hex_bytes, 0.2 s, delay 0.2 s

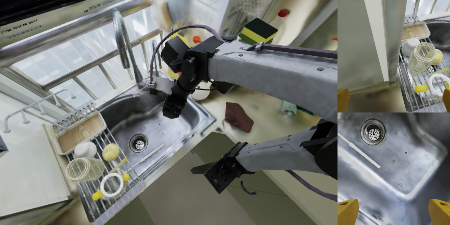R 5 409 237, -35 94 2, 23 7 97, 70. L -306 281 -157, -33 56 76, 91 -3 42, 94. Camera 533, 0 90 45, 100 0 0

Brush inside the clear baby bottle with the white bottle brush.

82F7B0A408F07C463562172B9E39058338DC80E000
